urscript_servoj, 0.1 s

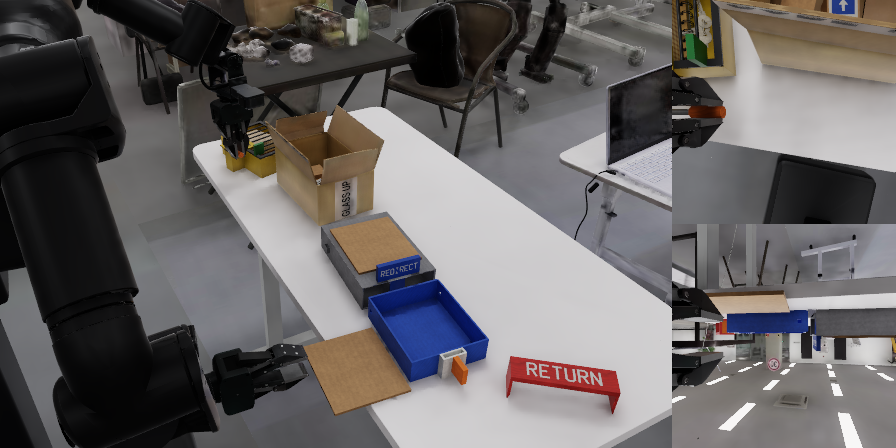R joints -9 -49 89 -109 -2 60 -85, 259 -234 53, 100 -5 1, -1 0 100, 31. L joints -75 79 -102 -106 17 34 -51, 366 408 92, 0 -11 -99, -98 -21 2, 12. Camera 39 -869 761, 34 75 -56, 91 -42 0
servoj([-0.1614, -0.8571, 1.5466, -1.9017, -0.0381, 1.0399, -1.4912]) # right
rq_move(182) # right
servoj([-1.3149, 1.3796, -1.7761, -1.8547, 0.2961, 0.5900, -0.8970]) # left
rq_move(227) # left

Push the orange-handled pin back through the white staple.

rq_move(183) # right
servoj([-1.3308, 1.3713, -1.7634, -1.7834, 0.2955, 0.5842, -0.9174]) # left
rq_move(243) # left
